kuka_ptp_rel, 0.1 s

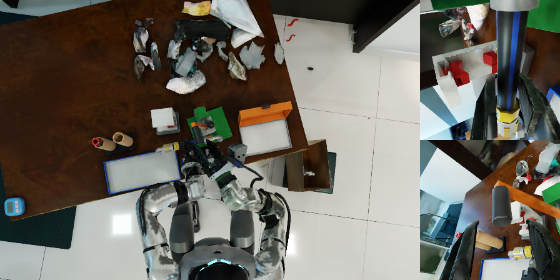R joints -51 -22 22 -30 100 16 -68, 342 22 286, 86 48 -20, 20 -67 -72, 47. L joints -80 27 -95 2 -78 64 67, 367 80 85, 88 18 -44, -44 -7 -90, 17. Camera 261 5 1189, 10 -1 -99, -5 -100 0

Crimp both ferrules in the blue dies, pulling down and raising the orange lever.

R: PTP_REL {A1 0.11, A2 2.13, A3 -1.22, A4 1.02, A5 -1.05, A6 1.87, A7 0.34}
R: GRIP(41.2)
L: PTP_REL {A1 -0.14, A2 -0.85, A3 0.47, A4 1.75, A5 -0.46, A6 0.23, A7 -0.17}
L: GRIP(0.0)
